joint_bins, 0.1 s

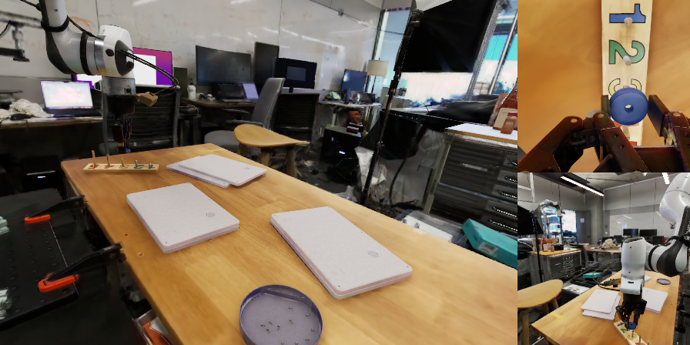R joints 11 25 28 -130 -23 150 -90, 396 353 74, -1 1 -100, -53 -84 0, 38. Camera 107 -541 333, 67 66 -34, 72 -69 8

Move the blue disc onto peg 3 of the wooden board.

128 128 128 128 128 128 128 0
